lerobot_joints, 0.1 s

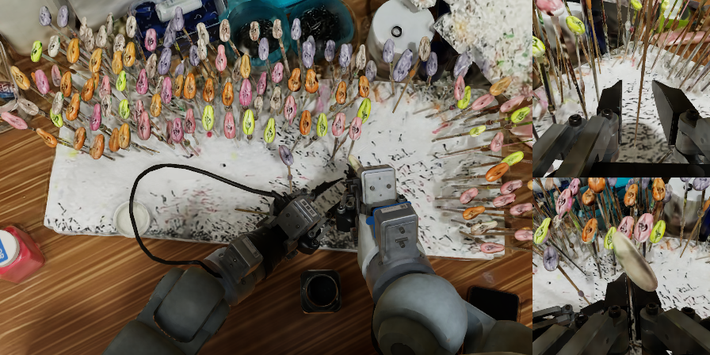R joints -78 53 -13 124 45 -24 51, 359 -113 248, 74 8 -67, 10 -100 -1, 3. L joints 73 -72 7 -85 -1 -6 16, 353 -108 166, 55 -77 -33, -82 -58 0, 25. Camera 112 26 1210, 25 -2 -97, -8 -100 0
{"right_j1.pos": -78.2, "right_j2.pos": 53.0, "right_j3.pos": -12.8, "right_j4.pos": 123.8, "right_j5.pos": 44.9, "right_j6.pos": -24.1, "right_j7.pos": 51.5, "right_grip.pos": 3, "left_j1.pos": 73.3, "left_j2.pos": -72.3, "left_j3.pos": 6.6, "left_j4.pos": -85.1, "left_j5.pos": -1.5, "left_j6.pos": -6.5, "left_j7.pos": 16.3, "left_grip.pos": 24}

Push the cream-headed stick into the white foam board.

{"right_j1.pos": -78.2, "right_j2.pos": 53.0, "right_j3.pos": -12.8, "right_j4.pos": 123.8, "right_j5.pos": 44.9, "right_j6.pos": -24.1, "right_j7.pos": 51.5, "right_grip.pos": 0, "left_j1.pos": 72.6, "left_j2.pos": -73.0, "left_j3.pos": 7.1, "left_j4.pos": -83.9, "left_j5.pos": -1.3, "left_j6.pos": -6.5, "left_j7.pos": 16.2, "left_grip.pos": 25}
